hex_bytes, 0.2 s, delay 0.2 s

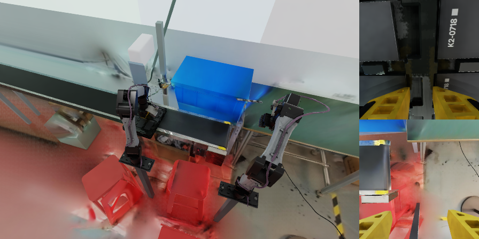R 450 716 531, 13 90 43, 95 1 -31, 58. L -243 972 815, -1 100 -2, -36 -2 -93, 24. Camera 1023, 0 78 62, 100 0 0

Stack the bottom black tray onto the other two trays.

8008008008008008006267F87FF810800800800FFF
